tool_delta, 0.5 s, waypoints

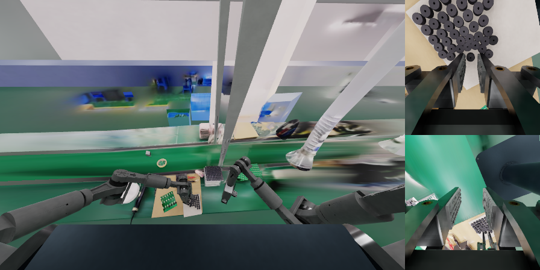R 144 766 255, 0 100 0, -39 0 -92, 29. L -99 930 292, 1 100 -1, -36 -1 -93, 16. Base. Camera 956, 0 68 73, 100 -1 0

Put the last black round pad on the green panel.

R500500500500500500501 L500500500500500500491 B500500500
